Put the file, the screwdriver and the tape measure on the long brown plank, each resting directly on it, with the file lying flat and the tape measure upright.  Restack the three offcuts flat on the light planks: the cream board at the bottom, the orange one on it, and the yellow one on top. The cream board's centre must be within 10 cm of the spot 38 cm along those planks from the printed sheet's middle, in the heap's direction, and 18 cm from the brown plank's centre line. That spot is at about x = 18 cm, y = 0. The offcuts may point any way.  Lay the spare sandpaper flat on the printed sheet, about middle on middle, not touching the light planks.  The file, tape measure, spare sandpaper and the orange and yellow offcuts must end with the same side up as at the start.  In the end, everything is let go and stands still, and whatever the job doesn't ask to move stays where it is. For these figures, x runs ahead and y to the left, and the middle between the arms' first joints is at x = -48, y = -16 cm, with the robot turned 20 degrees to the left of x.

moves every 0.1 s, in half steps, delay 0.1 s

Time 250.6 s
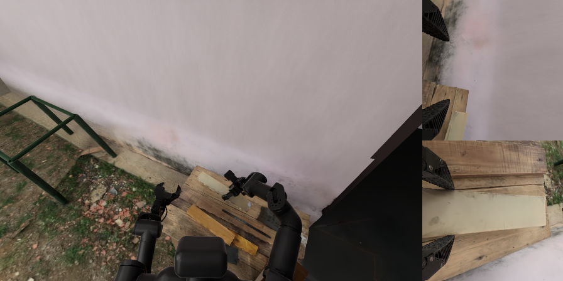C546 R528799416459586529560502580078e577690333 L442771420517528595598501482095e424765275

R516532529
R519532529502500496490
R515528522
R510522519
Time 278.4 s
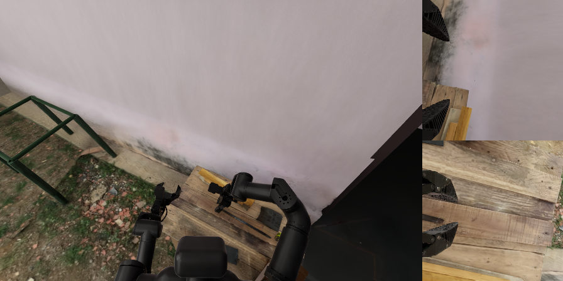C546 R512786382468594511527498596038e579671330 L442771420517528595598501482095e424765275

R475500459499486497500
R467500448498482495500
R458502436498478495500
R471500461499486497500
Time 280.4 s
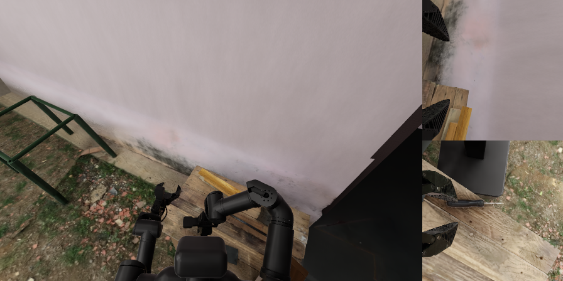C546 R487792342475597498490500600038e562672336 L442771420517528595598501482095e424765275

R491508488
R491510488
R492508489
R492508489
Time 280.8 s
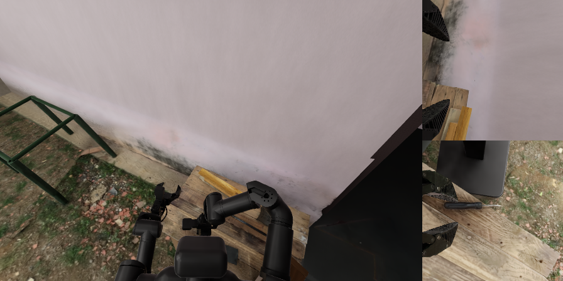C546 R486793340475597498490500600038e563675336 L442771420517528595598501482095e424765275

R495506493e505520503
R497502496e506516501
R496500498
hold
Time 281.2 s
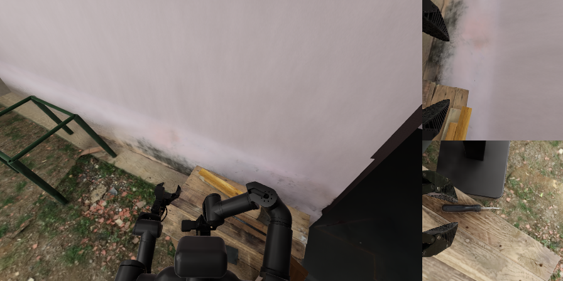C546 R485794339475597497490500599038e563678337 L442771420517528595598501482095e424765275

hold
R492518493
R488534489
R489540483
R494534485e498540504
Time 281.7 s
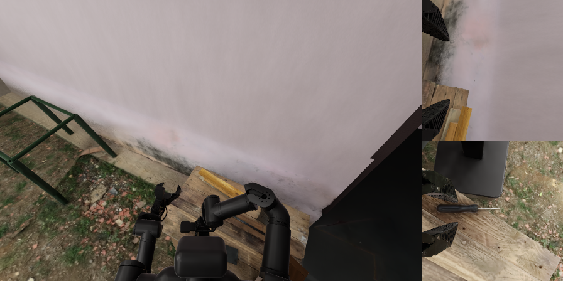C546 R483798338474597498490500600038e561681337 L442771420517528595598501482095e424765275

R497524489e504536502
R493518492
R496516498
R497516501
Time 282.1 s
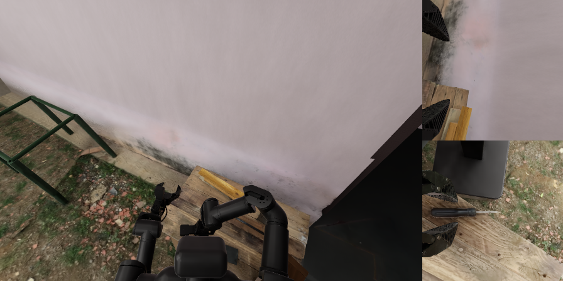C546 R482802336474597497490500600038e561687338 L442771420517528595598501482095e424765275

R498518499e505526498
R499518497e507530499
R497514494
R499508497500500500462
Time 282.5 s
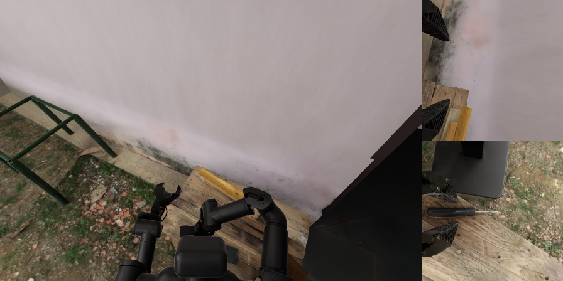C546 R482806336475597497490500599038e561691338 L442771420517528595598501482095e424765275

R499504502502500501462
R499502502500500500471
R500502500500498500478e505510498
R503502499500498500478e505510498
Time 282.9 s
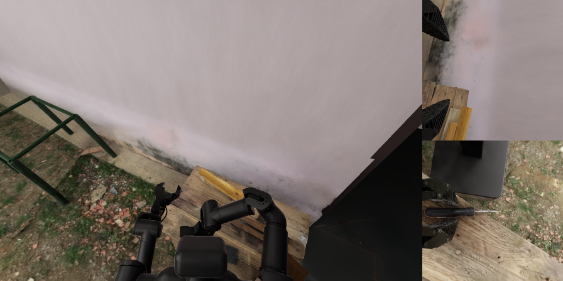C546 R482806336474597498490500599023e561692338 L442771420517528595598501482095e424765275

R502502496500500500478
R502502496
R502502496
hold
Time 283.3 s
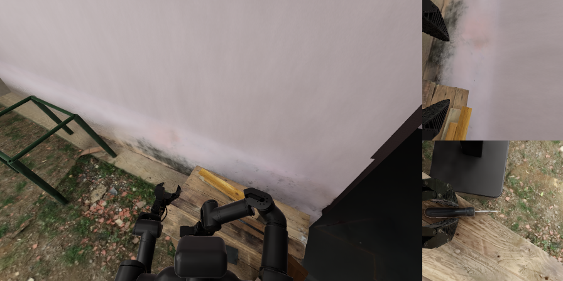C546 R481806337474597498490499599023e562693337 L442771420517528595598501482095e424765275

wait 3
R501484498
R501468498
R499454513501502503490
R503450527501504503490
R503468524
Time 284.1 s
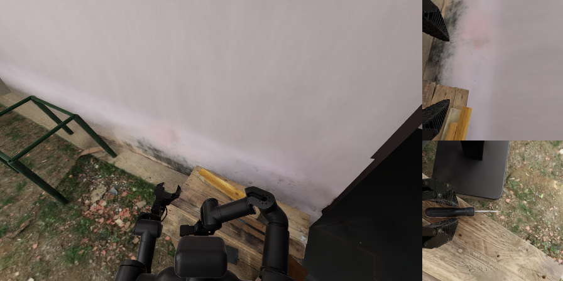C546 R483801336475597497490501599023e563690337 L442771420517528595598501482095e424765275

R497484514e505500498
R497494505e503508499
R494496503
R495496504
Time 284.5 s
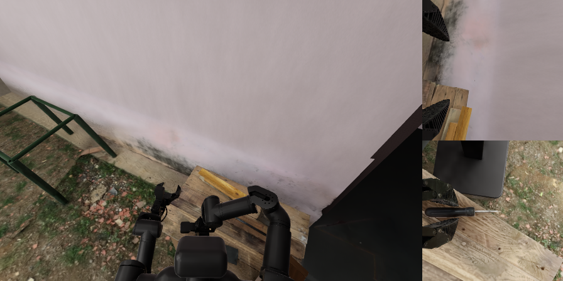C546 R483798338475597497491500600023e564689337 L442771420517528595598501482095e424765275

R495496504
R497496505
R498498504
hold
hold
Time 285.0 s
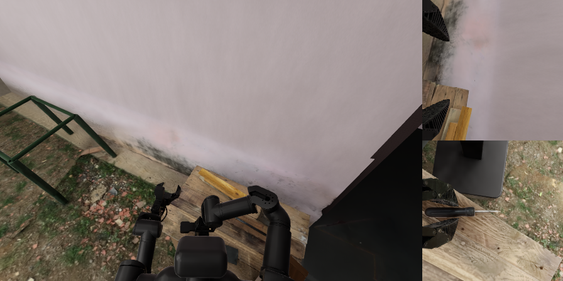C546 R483798338474597497491500600023e565689337 L442771420517528595598501482095e424765275

hold
R506494515501504498490
R510486528503506499490
R518482551502510501490
R524484564500512500490
R527486572503514499490
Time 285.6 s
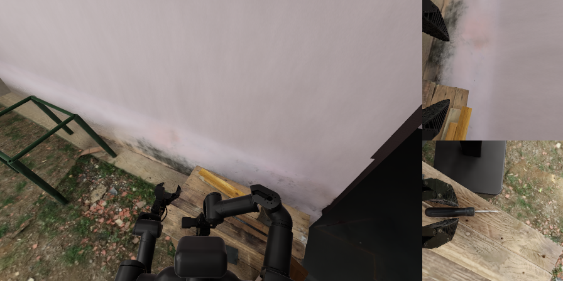C546 R485796345474597499496500600023e566687337 L442771420517528595598501482095e424765275

R528490570503516499490
R530494569500518500490
R531496572500520500490
R523498549503514499490
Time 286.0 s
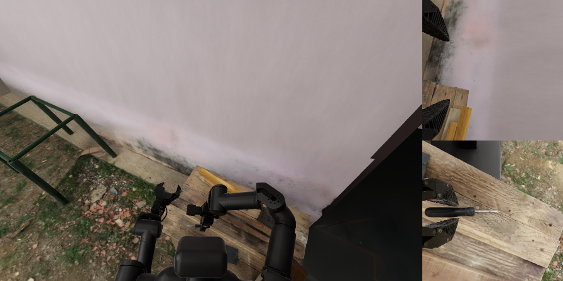C546 R490793359474597503507499600023e569685336 L442771420517528595598501482095e424765275

R521500548503514499490
R523502558500516500490
R529502568500520500490
R521502548501514498490
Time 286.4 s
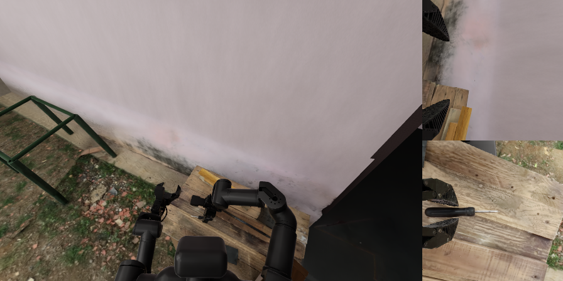C546 R495793371475596507518497598023e570685336 L442771420517528595598501482095e424765275

R521506546500512500490
R523508554500512500490
R530510567501514498490
R519508545501510498490
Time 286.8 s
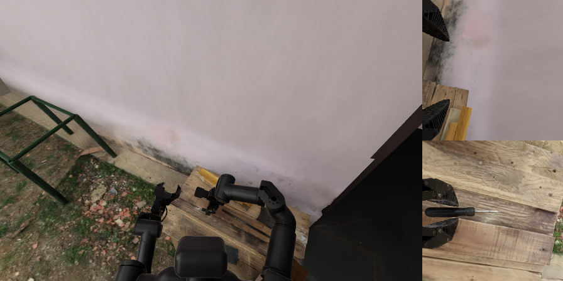C546 R499793382475596510527497596023e569686336 L442771420517528595598501482095e424765275

R515514536500508500490
R514520533
R518522533498504499490
R512520525499504497490
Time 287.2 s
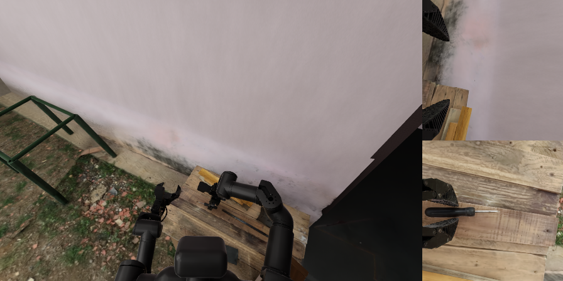C546 R503795391476596512532497595023e567688336 L442771420517528595598501482095e424765275

R507516520
R505512512500502500490
R504514505
R502518501
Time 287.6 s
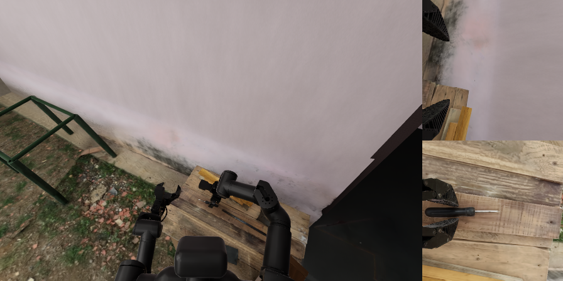C546 R504797395476596512534496594023e565690337 L442771420517528595598501482095e424765275

R504520502
R503518499
R501518498
R501512498498500499514e501518498
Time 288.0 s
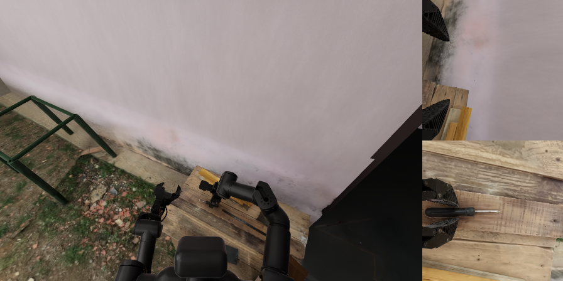C546 R504800395476596513534496594023e565692337 L442771420517528595598501482095e424765275

R500508496498500499514e503518499
R496504495499500502512
R499504497500500500507
R499504497
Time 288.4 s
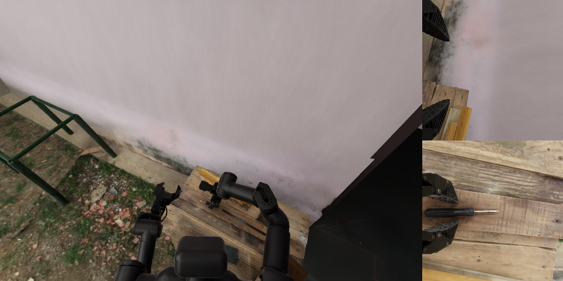C546 R504801395477596512534496594033e565694337 L442771420517528595598501482095e424765275

R497502496
hold
hold
hold
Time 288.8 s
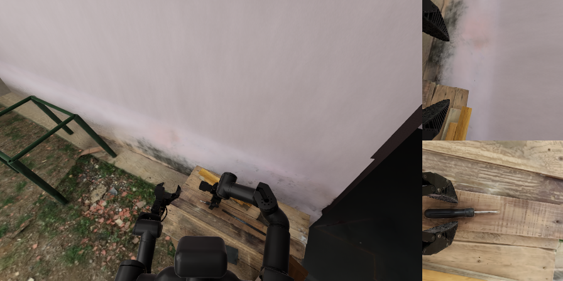C546 R504802395477597512534496594035e565694337 L442771420517528595598501482095e424765275

hold
R501488498500500500540
R504474497500500500540
R509452491500500500540
R515438481501500498528
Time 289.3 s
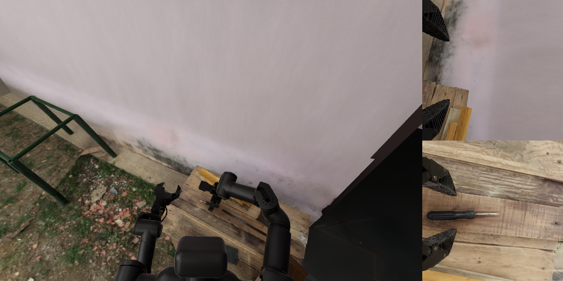C546 R505799393477597511534497594066e566692336 L442771420517528595598501482095e424765275

R517448461502500496516
R518466446501500494508
R519478437
R517482436498500495500
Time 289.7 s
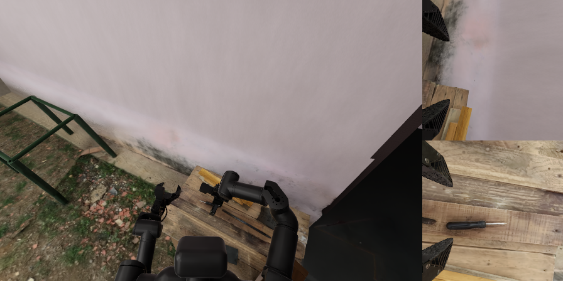C546 R508791384480597512534496594087e573687335 L442771420517528595598501482095e424765275

R521488434498500492500
R516490434500500491500
R516494434500500491500
R517496432499498490500
